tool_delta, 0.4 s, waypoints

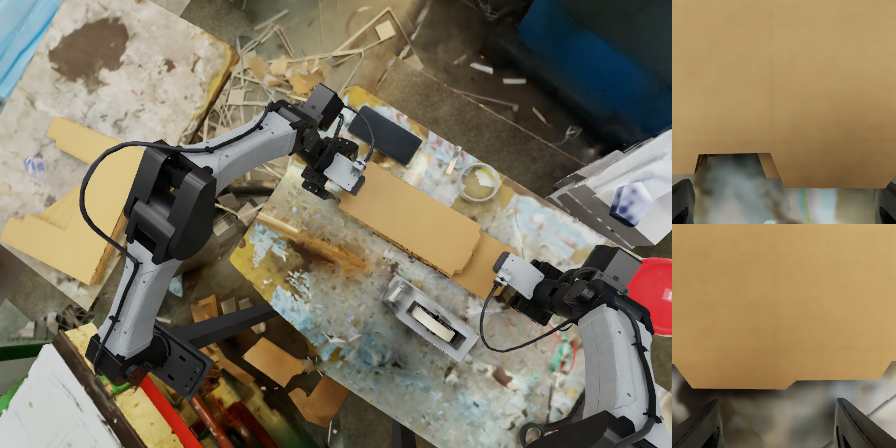R 253 791 -39, -25 96 14, 53 2 85, 55. L -106 785 195, 33 92 -23, -54 -2 -84, 88. Camera 807, -15 98 12, 99 15 0

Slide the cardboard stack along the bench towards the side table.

R513496513502501500501 L500499500500500500499
